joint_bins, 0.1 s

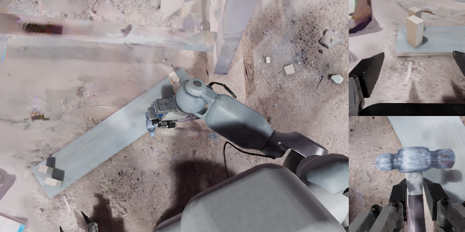R joints -51 76 -4 85 -38 -39 -64, 393 1 111, 9 37 -93, 97 -24 0, 22. L joints 114 -69 -32 -85 -28 -34 -4, 210 404 133, 91 18 -37, 19 -98 0, 83. Camera 113 70 1455, 20 -9 -97, -43 -91 0

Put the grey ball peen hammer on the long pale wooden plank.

133 135 127 118 128 130 132 0 128 128 128 128 128 128 128 208
